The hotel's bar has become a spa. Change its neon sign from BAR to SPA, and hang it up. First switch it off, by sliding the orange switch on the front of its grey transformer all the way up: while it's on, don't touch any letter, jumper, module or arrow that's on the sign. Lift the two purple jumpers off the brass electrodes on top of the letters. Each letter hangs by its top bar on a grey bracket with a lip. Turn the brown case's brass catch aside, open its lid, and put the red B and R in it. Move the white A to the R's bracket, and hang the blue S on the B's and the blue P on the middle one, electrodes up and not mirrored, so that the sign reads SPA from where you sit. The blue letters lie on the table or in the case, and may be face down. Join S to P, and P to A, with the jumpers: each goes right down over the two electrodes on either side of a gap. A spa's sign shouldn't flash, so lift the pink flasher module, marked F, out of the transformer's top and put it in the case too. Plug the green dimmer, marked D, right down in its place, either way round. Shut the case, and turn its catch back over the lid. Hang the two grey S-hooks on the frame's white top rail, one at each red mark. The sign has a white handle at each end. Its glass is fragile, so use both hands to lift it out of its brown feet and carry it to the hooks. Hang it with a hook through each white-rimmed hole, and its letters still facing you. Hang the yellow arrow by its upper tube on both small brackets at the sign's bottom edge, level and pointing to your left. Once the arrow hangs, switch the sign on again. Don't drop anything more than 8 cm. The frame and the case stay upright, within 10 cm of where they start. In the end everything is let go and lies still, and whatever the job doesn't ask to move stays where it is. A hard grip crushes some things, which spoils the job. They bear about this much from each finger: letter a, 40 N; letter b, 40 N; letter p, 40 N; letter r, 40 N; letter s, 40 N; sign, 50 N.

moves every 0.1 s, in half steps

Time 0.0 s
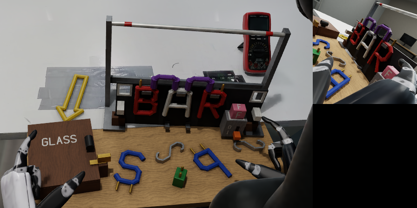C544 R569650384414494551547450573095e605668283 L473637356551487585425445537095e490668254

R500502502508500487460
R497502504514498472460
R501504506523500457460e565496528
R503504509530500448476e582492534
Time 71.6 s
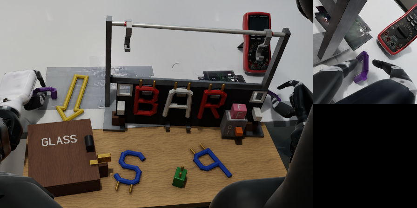C544 R600665440454544577555447564023e593661331 L449671432532571563478441578010e445621336

L500506498
hold
hold
hold
R500500472505486493475 L500500500502500500520
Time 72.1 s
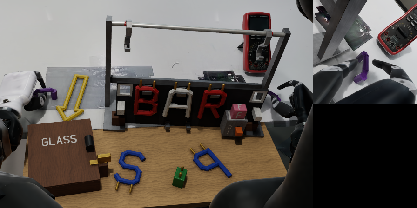C544 R600664440453544576554446565015e594661330 L449671432532571563477442578011e446622336

R501500441510472487475 L500500500502500500520
R495504400515460478500 L502502500500500500512
R483506372516450472500 L502500500500500500505
R458508364517450470500e603522394 L499488496
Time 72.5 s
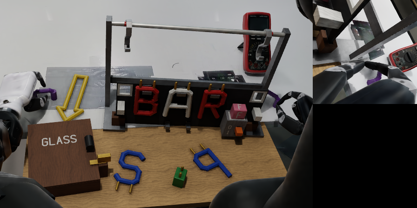C544 R595661425438541567530434568000e603666319 L449671432532571563477442578021e446622336

R444506370517452470500e603510404 L498478490
R427506380514454472500 L487458478
R421500391514458474500 L478436472
R402494400516456476500e569486468 L481454481
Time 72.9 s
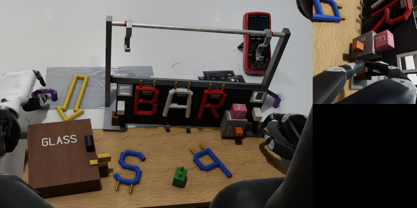C544 R577659399426547548492423563000e619667304 L450666428533572562477443579021e439616332

R394494407516456476500e563484487 L485478492e480492483
R392494421516458476500 L492496497e494506489
R385488430517458478500 L492500497
R374486439517458480500 L488504496
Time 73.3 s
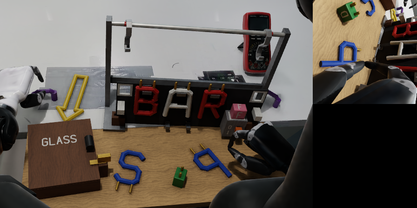C544 R555659384422555531463421548000e625665305 L450663428533570563478441577021e437615331

R365482443517458480500e490490569 L490500497
R361486455519456481500e478486592 L492500497
R360488465519456481500 L492500499
R359490483519456481500 L494500499
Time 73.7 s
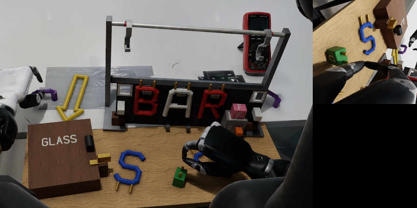C544 R529658374424563514441423526000e619662320 L449663428532571563478441578021e437615331

R350488488521454483500e427458637
R362490502521460483500e428440643
R378488516520464485500
R412488521516474490500 L500500500
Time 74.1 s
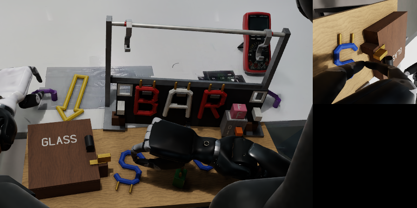C544 R505660374430571502429430502000e607654342 L449663427532571563477441578021e437614331

R435488515511480494500
R465490507507488497500e477460547
R485494504505496497500e490478525
R495494503
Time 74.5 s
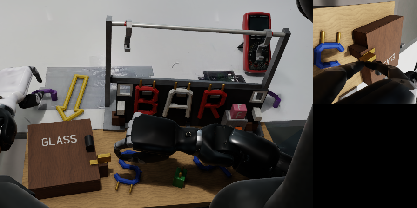C544 R499659374431573500427431495000e602648351 L449663427532571563477441578021e437614331

R499498504
hold
hold
hold
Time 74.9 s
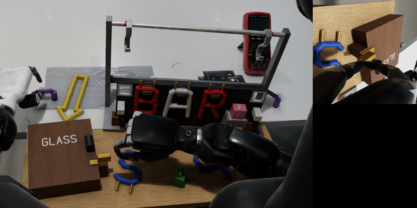C544 R499659374431573500427431494000e602647351 L449663427532571563477441578021e437614331

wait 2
R488514500
R473530502
R470530500
R472520496e481482517
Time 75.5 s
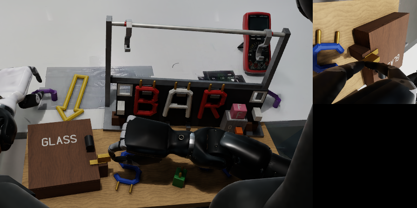C544 R495664375432573500427432495000e599647351 L449663427532571563477441578021e437614331

R488508502e496472528
R502502516
R506498527
R503498523
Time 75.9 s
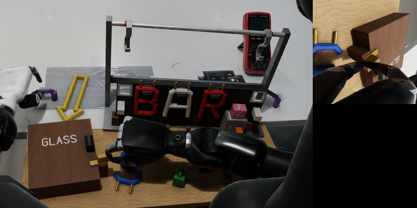C544 R494665376432573499427432494000e598643355 L449663427532571563477441578021e437614331

R497498518e498468528
R493498519e495464532
R493496523
R489496523
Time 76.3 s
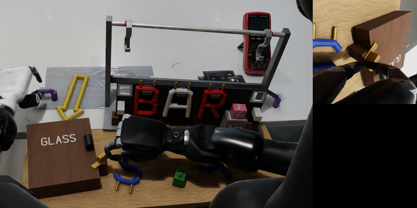C544 R494665378432573499427432494000e597639359 L449663427532571563477441578021e437614331

R491496517
R487496508e487474518
R483496506e485470520
R487494504
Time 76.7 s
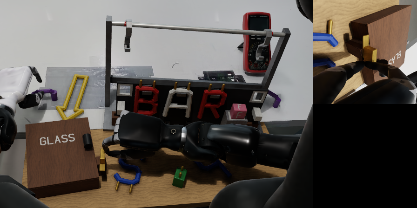C544 R492665381432573499427432495000e595635361 L449663427532571563477441578021e437614331

R491494503
R494496499
R494498497
R494498497
R494498497
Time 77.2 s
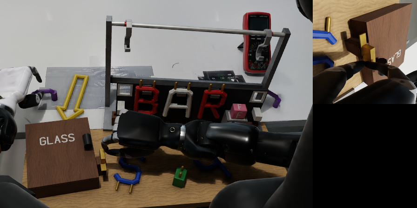C544 R492665381432573500427432495000e595635362 L449663427532571563477441578021e437614330

R496498497
R497498495
R497498495
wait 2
R509492497 L516490474490504499526
R519486497 L532480446482506495526
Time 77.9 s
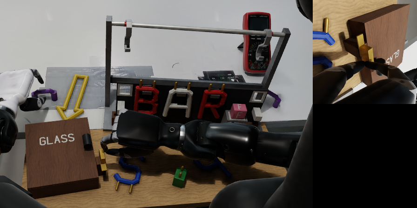C544 R492663380431573500427431494000e595634362 L451664424533574559478445581037e434612328

R536470501 L551460415479508495515
R551460510e559466523 L566450395477508494505
R540474514e543466521 L580454381475510492500
R524494514 L583458379477510493500
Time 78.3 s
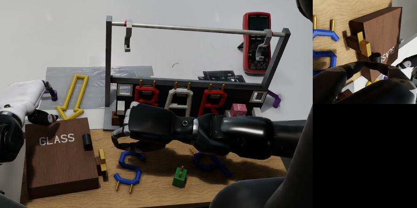C544 R497658380431573499428431495000e602631365 L463657403538581545480460589044e425598319

R511502510 L585476393479512493500
R507502505 L582492409479510493500
R505500505 L564508439481508495500
R506502503e502482510 L549506469488508498500
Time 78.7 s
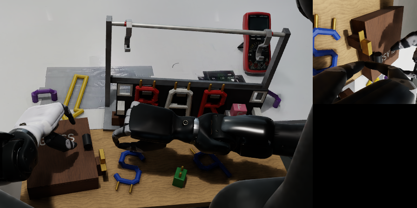C544 R498658380431573499427432495000e602630365 L475657386543585530483475595044e424590318

R506500503e502482510 L531500493496506499500
R503498505 L521500497
R501498504 L510496503
L510498503
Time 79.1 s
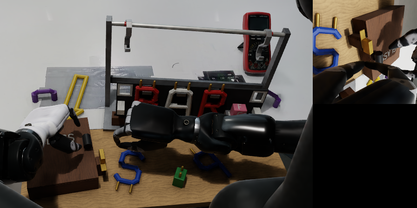C544 R498658381432573500427432495000e602628366 L477658386543586529484476596044e426588320

L508498503
L508500501
L506500501
L504500501
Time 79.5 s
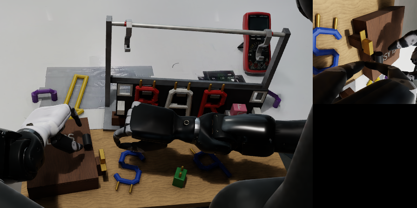C544 R498658380432573500427432494000e602628366 L478658386543585528485476596044e426588321

hold
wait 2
L506510503
L508520503
L510524501
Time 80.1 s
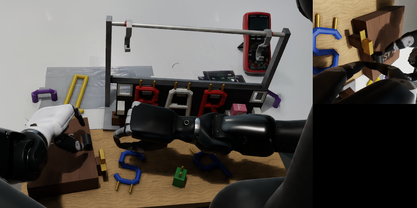C544 R498658380432573500427432494000e602628366 L480659387544585529485475596044e427589323

L506524501e518500529
L504520501e520492531
L508512503
L507508505
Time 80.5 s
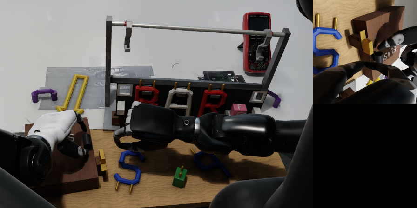C544 R498658380432573500427432495000e602628366 L481662386544585528485476596044e430589327

L506514503
L504514501e515498520
L502510498e511494518
hold
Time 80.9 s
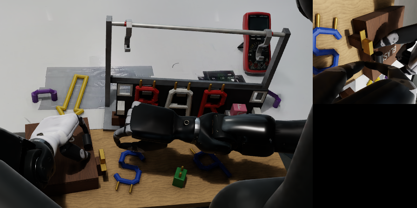C544 R498658380432573500427432495000e602628366 L482664386544585528485476596044e431589329

L499498504
hold
hold
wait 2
L500500500500498500495
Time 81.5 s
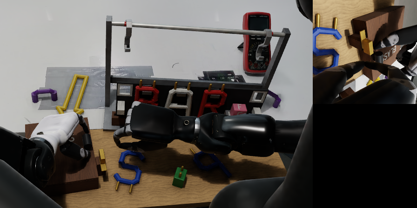C544 R498658380432573500427432495000e602628366 L482664387544585528485476596044e432589330

L500500500500498500495
L500500500500500500492
L500500500500500500492
L500500498500500500492
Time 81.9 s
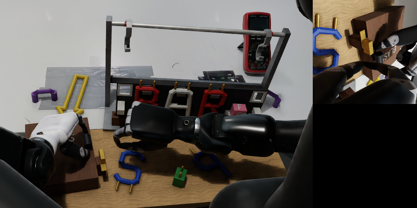C544 R498658380432573500427432495000e602628366 L482664387544585529484476596037e432589330

L500500498500500500492
L500500500500500500492
L500500500500500500492
L500500500500500500492
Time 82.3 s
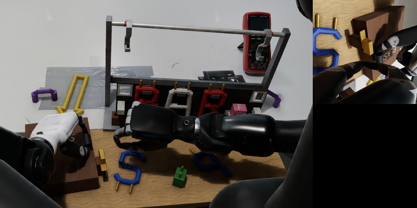C544 R498658380432573500427432495000e602628366 L482664387544585529484476596032e432589330

L500500500500500500495
L500500500500500500495
L500500500500500500506
hold
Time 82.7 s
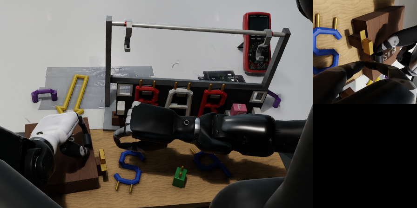C544 R498658380432573500427432495000e602628366 L482664387544585529484476596032e431589329

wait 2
L498484500504500488500
L494466499507500477500
L488454498510498471500
L486452498510498471500
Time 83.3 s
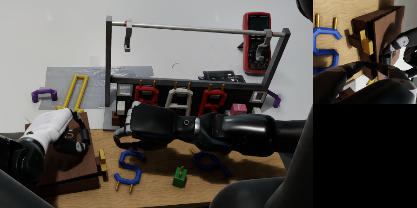C544 R498658380432573500427432495000e602628366 L481659387555577532480474595032e428589325

L482456497510498471500
L478456497510498471500
L474458496510498471500
L472458496510498471500e473510448
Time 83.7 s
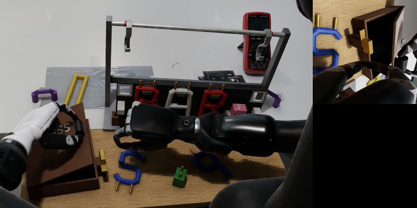C544 R498658380432573500427432495000e602628366 L477651386569562537474474593032e424589317

L468460495508496471500e476514446
L464460495508494471500
L462464494510496471500
L463466492510496471500
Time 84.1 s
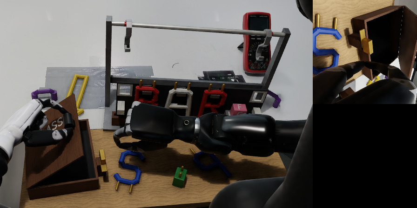C544 R498658380432573500427432495000e602628366 L472645384580544540467476591032e421592309

L461468492510496473500e482530443
L459468492508496473500e479564412
L453470491511494469500
L449474488511494467500
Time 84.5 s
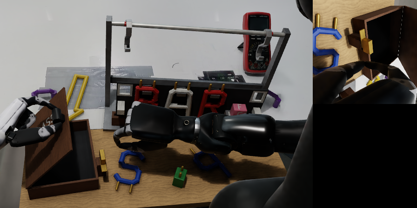C544 R498658380432573500427432495000e602628366 L467641383586529542463479591032e418603296

L447476486511494467500
L446478484512494463500
L442480483512494463500e532616418
L440482483511494465500
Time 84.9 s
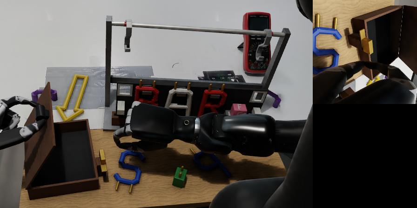C544 R498658380432573500427432495000e602628366 L459637381590507543458483589032e422622283

L442486485511492467500
L447490486511494469500
L449492488511494469500
L449494490509494469500
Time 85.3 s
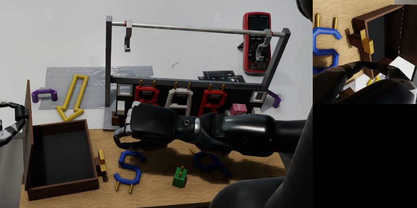C544 R498658380432573500427432495000e602628366 L452636378589489544454487588032e428635277

L449498490508496471500
L451502489508496471500e538550502
L451502491508494471500e540550506
L451504491509494469500
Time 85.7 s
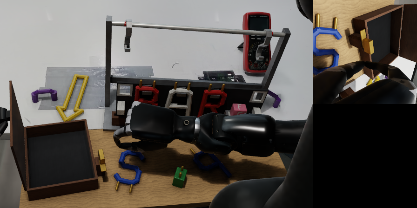C544 R498658380432573500427432495000e602628366 L444637376585469543452492588031e435644277

L453508491509496469500
L455514491508496471500
L456518494508496473500e543542525
L458522494506496473500e547544527
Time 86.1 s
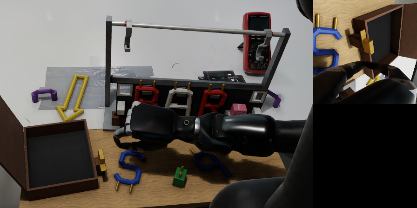C544 R498658380432573500427432495000e602628366 L435640374575449541451499587031e442651280

L470512498505494481500
L486506500501496492500
L491502503
L491502503
L491502503
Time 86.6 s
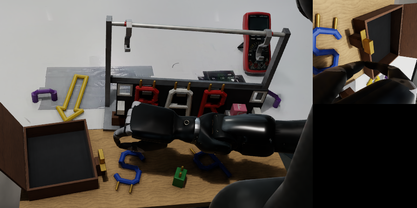C544 R498658380432573500427432495000e602628366 L433641373572444541451500587031e445654282

L491502503
L494502501
L494502501
L494502501
